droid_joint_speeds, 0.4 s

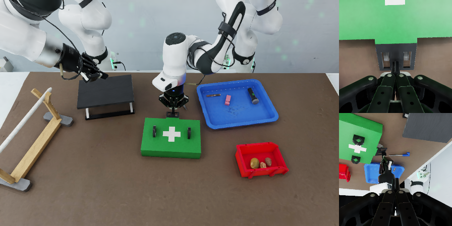R joints -9 -6 8 -112 38 89 65, 464 -239 299, -24 61 -75, -94 -34 2, 0. L joints -38 12 -13 -122 13 140 -50, 429 7 53, 13 -1 -99, -9 -100 -1, 0. Camera 1034 -25 847, -60 1 -80, 1 100 1

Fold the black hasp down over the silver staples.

[0.00, 0.00, 0.00, 0.00, 0.00, 0.00, 0.00, 1.00, -0.01, -0.01, 0.01, -0.01, -0.02, 0.02, 0.00, 1.00]
